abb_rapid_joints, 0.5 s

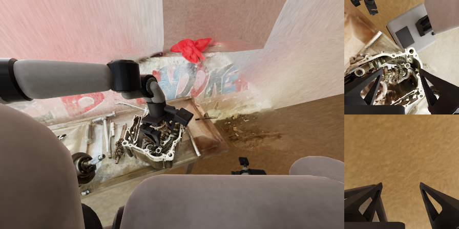R joints 35 21 14 -109 5 56 -2, 290 -358 -269, 24 -20 -95, -14 -98 17, 89. L joints -72 69 -74 -138 9 27 -76, 311 87 159, -27 -17 -95, -85 50 15, 89. Torso joints 291. Base. Camera 65 60 516, 69 0 -72, 0 -100 0
T_ROB_R: MoveAbsJ [35.1,21.0,14.3,-108.7,5.2,55.9,-2.4], vmax, fine, tool0;
T_ROB_R: g_MoveTo 89.1;
T_ROB_L: MoveAbsJ [-72.0,69.0,-73.9,-138.0,8.7,26.7,-75.9], vmax, fine, tool0;
T_ROB_L: g_MoveTo 88.5;
Set_torso [290.6];
Set_base [0.0,0.0,0.0];

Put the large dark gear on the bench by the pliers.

T_ROB_L: MoveAbsJ [-72.8,64.5,-77.4,-137.8,4.2,33.4,-74.5], vmax, fine, tool0;
T_ROB_L: g_MoveTo 89.7;
